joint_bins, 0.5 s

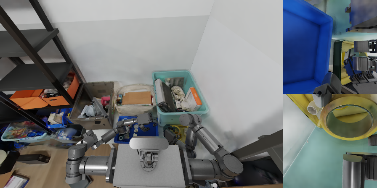R joints -7 115 -60 -120 2 99 68, 343 -254 142, 52 -70 -48, -83 -55 -11, 86, tips -58 -49 146, -92 -154 147, -62 -165 144, -6 -90 63. L joints -123 -80 -34 71 -146 -41 -68, 362 -38 215, -21 -31 -93, 54 -83 16, 38, tips -57 85 126, -61 127 121, -39 154 127, -11 105 32. Camera -111 8 1214, 66 5 -75, 3 -100 -3

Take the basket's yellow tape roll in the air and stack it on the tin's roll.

120 131 130 135 157 151 156 127 128 128 128 128 128 128 128 128 128 128 128 128 128 128 128 128 128 128 128 83 128 128 128 128 128 128 128 128 128 128 128 128
